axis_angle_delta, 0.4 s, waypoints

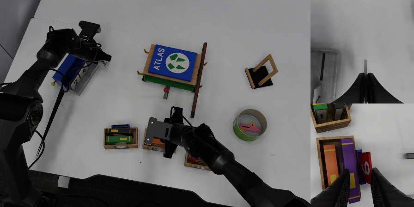R 286 -13 121, 31 41 -86, 95 -6 32, 22. L 509 247 101, 35 -23 -91, -19 -97 17, 2. Camera 30 -37 944, 38 7 -92, 19 -98 0

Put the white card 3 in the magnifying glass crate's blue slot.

right position: -1.9 -0.9 3.7; rotation: 0.69 -0.71 -0.12 28.1; gripper: 2.5
left position: -9.1 -12.5 4.0; rotation: -0.76 0.51 0.40 29.0; gripper: 0.0
